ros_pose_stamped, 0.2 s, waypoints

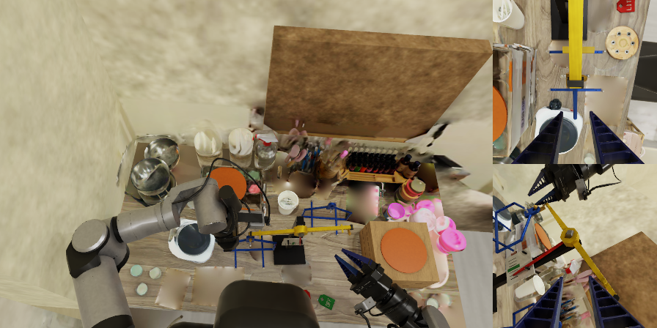R 324 -263 257, 54 83 15, 26 -34 90, 34. L 360 45 227, 3 -26 -96, -99 -12 0, 35. Camera 31 14 1301, 48 1 -88, 7 -100 2
right_pose: {position: {x: 0.3238, y: -0.2626, z: 0.2574}, orientation: {x: 0.312, y: 0.572, z: 0.756, w: 0.062}}
right_gripper: {position: 0.0342}
left_pose: {position: {x: 0.3602, y: 0.0449, z: 0.2266}, orientation: {x: 0.743, y: -0.656, z: 0.099, w: 0.090}}
left_gripper: {position: 0.0354}

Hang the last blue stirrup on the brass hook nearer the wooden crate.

right_pose: {position: {x: 0.3321, y: -0.2622, z: 0.2480}, orientation: {x: 0.354, y: 0.526, z: 0.772, w: 0.030}}
right_gripper: {position: 0.0345}
left_pose: {position: {x: 0.3603, y: 0.0623, z: 0.2575}, orientation: {x: 0.742, y: -0.657, z: 0.101, w: 0.088}}
left_gripper: {position: 0.0356}
